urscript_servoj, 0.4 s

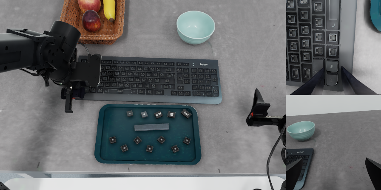R joints 1 1 0 -11 1 4, 239 -304 127, 97 0 -24, -2 -100 -7, 88. L joints -21 99 56 -31 4 72, 320 173 26, 21 -16 -96, -98 2 -22, 20. Camera -33 5 623, 48 0 -87, -1 -100 0
servoj([0.0156, 0.0203, -0.0007, -0.1943, 0.0134, 0.0717]) # right
rq_move(0) # right
servoj([-0.3623, 1.7267, 0.9815, -0.5431, 0.0771, 1.2597]) # left
rq_move(196) # left

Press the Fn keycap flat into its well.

servoj([-0.4294, 1.8967, 1.2735, -0.8820, -0.0377, 1.2014]) # left
rq_move(197) # left
